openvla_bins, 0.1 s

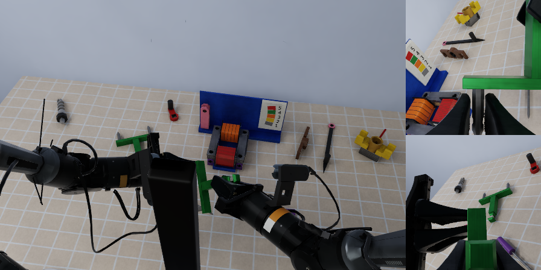R 36 88 707, -62 -40 67, 71 8 70, 16. L -24 66 759, 90 -2 44, 14 96 -24, 10. Camera 766, 0 -67 -74

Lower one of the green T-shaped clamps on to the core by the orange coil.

128 128 128 128 128 128 5 128 128 128 128 128 128 55
